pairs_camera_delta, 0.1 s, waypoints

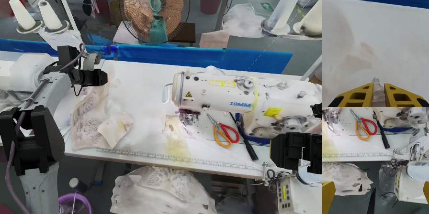R 288 91 366, 7 12 99, 99 10 -8, 94. L -246 -125 792, 40 -11 91, 92 5 -39, 10. Camera 670, 0 -59 -80

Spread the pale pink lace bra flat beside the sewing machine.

R: position x=+0 y=+0 z=+0 | L: position x=+4 y=+13 z=+11 rotation rx=-2.9 ry=+1.6 rz=-1.1 grip=-10
